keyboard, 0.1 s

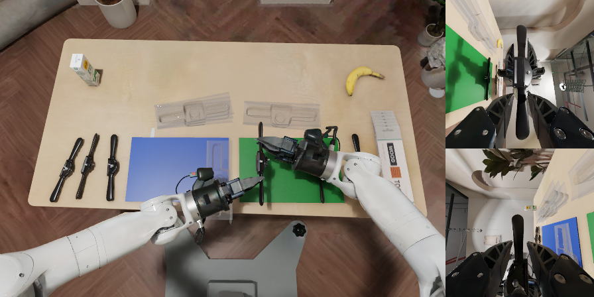R 89 680 218, -94 0 35, 0 100 0, 26. L 77 684 124, 93 -2 36, 0 -100 -5, 23. Camera 854, -1 96 29, 100 1 0

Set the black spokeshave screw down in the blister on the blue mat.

R> z17 L> x23
